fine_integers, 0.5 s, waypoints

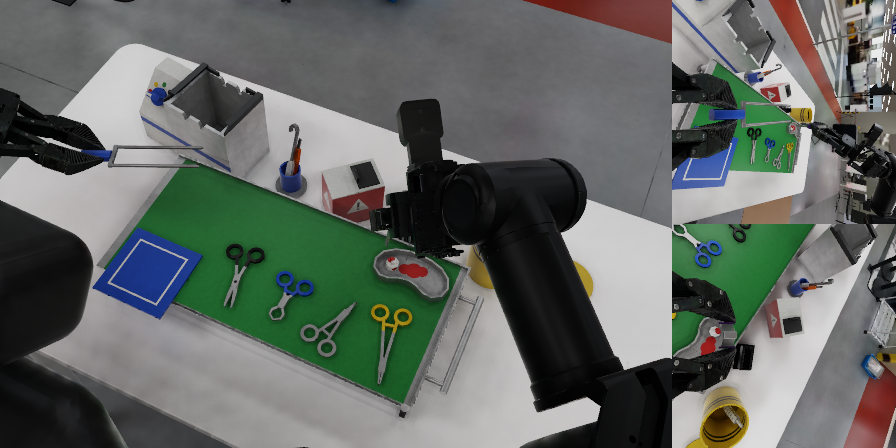R 531 -168 180, 44 29 -85, 54 -84 -1, 35. L 419 262 219, 32 -84 -43, -93 -36 2, 14. Camera -14 -316 1007, 50 23 -83, 42 -91 0
53080,-16782,18036,-27616,-8133,-7789,3514,41934,26186,21889,18544,-12544,11542,1402

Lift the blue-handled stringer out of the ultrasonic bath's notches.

52634,-15929,17999,-27394,-8593,-7726,3306,38258,28163,23277,15176,-15232,9704,0
